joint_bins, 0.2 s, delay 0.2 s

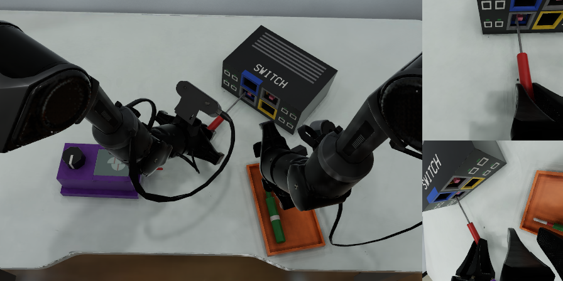R joints 41 127 -38 27 -31 84, 307 -105 72, 54 14 -83, -79 -26 -55, 33. L joints -37 144 -63 0 -32 4, 382 1 40, 53 -44 -73, -64 -77 0, 14. Camera 1 0 707, 48 -1 -88, 0 -100 1

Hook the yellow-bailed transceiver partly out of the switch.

128 128 128 128 128 128 88 128 129 123 128 131 128 0
